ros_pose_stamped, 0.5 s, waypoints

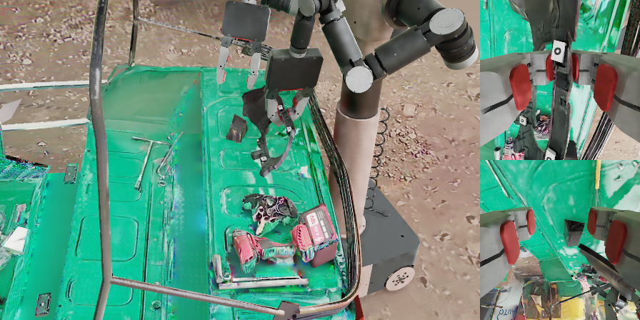R 444 -79 96, 34 40 -85, -82 56 -7, 85. L 415 217 138, 8 -15 -99, -98 18 -10, 8. Camera 1106 1626 1344, -28 -70 -65, -93 37 0
right_pose: {position: {x: 0.4437, y: -0.0794, z: 0.0963}, orientation: {x: -0.458, y: 0.847, z: 0.097, w: 0.253}}
right_gripper: {position: 0.0847}
left_pose: {position: {x: 0.4146, y: 0.2175, z: 0.1385}, orientation: {x: 0.635, y: -0.768, z: 0.083, w: 0.019}}
left_gripper: {position: 0.0077}

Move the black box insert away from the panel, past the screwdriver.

right_pose: {position: {x: 0.4676, y: 0.0009, z: 0.0845}, orientation: {x: -0.435, y: 0.856, z: 0.100, w: 0.259}}
right_gripper: {position: 0.0946}
left_pose: {position: {x: 0.4674, y: 0.2726, z: 0.1525}, orientation: {x: 0.641, y: -0.761, z: 0.098, w: 0.018}}
